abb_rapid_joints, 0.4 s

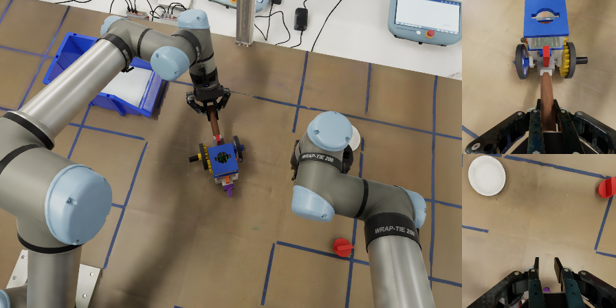R joints 88 -84 112 -119 -90 77, 496 -254 162, 0 0 -100, -98 -19 0, 29. L joints -102 -138 -58 -94 75 146, 642 22 99, -38 -20 -90, -42 91 -3, 23. Camera 256 -122 972, 30 7 -95, 22 -98 0
T_ROB_R: MoveAbsJ [87.8,-83.9,112.0,-118.9,-89.8,76.7], vmax, fine, tool0;
T_ROB_R: g_MoveTo 29.2;
T_ROB_L: MoveAbsJ [-102.4,-137.8,-57.5,-94.5,74.5,145.8], vmax, fine, tool0;
T_ROB_L: g_MoveTo 22.7;

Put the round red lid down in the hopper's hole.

T_ROB_R: MoveAbsJ [66.9,-93.0,130.3,-128.1,-89.6,50.0], vmax, fine, tool0;
T_ROB_R: g_MoveTo 29.7;
T_ROB_L: g_MoveTo 0.0;
